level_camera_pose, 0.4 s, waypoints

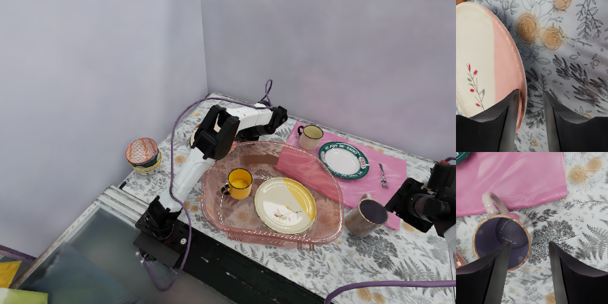R 488 566 253, 41 76 50, 74 4 -67, 44. L 54 681 639, -47 69 55, 82 57 -1, 27. Camera 726, 0 77 64, 100 -1 0
R622642313541576550574504433044 L513670410453569555582557499027

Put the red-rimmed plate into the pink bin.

R622641313541576550574504433045 L511669409451568554581559499028
